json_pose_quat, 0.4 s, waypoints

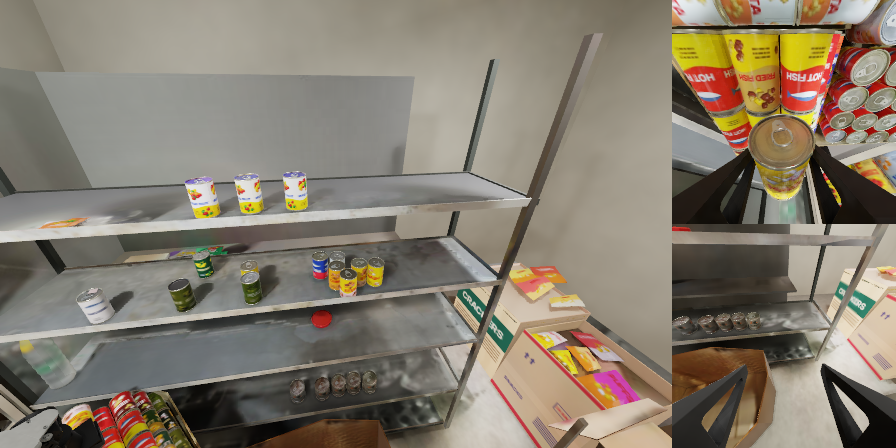R 438 -260 -422, 93 -1 -37, -1 -100 2, 89. L 393 698 -205, 13 18 -98, -80 60 0, 58. Base. Camera 148 62 582, 89 1 -46, 1 -100 0
{"right": {"position": [0.438, -0.260, -0.422], "rotation": [0.009, 0.828, 0.002, 0.560], "gripper": 0.089}, "left": {"position": [0.393, 0.698, -0.205], "rotation": [0.098, -0.446, 0.888, 0.049], "gripper": 0.058}, "base": [0.000, 0.000, 0.000]}

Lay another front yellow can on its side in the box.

{"right": {"position": [0.439, -0.261, -0.421], "rotation": [0.007, 0.827, 0.004, 0.561]}, "left": {"position": [0.399, 0.706, -0.209], "rotation": [0.103, -0.446, 0.888, 0.044], "gripper": 0.018}, "base": [0.000, 0.000, -0.001]}
